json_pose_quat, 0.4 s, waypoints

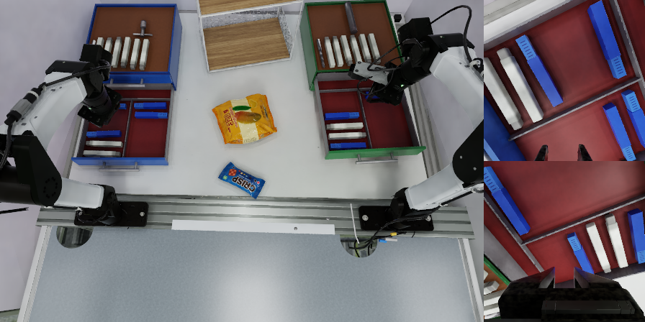R 317 -327 158, 14 24 -96, -93 35 -5, 23. L 259 420 131, 14 22 -96, 90 -43 3, 22. Camera -162 28 898, 35 1 -94, 1 -100 0
{"right": {"position": [0.317, -0.327, 0.158], "rotation": [0.127, -0.565, 0.813, 0.057], "gripper": 0.023}, "left": {"position": [0.259, 0.420, 0.131], "rotation": [0.057, -0.836, -0.533, -0.120], "gripper": 0.022}}

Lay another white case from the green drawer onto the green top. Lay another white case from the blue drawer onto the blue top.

{"right": {"position": [0.277, -0.301, 0.103], "rotation": [0.130, -0.705, 0.691, 0.092], "gripper": 0.022}, "left": {"position": [0.224, 0.443, 0.065], "rotation": [0.082, -0.719, -0.677, -0.132]}}
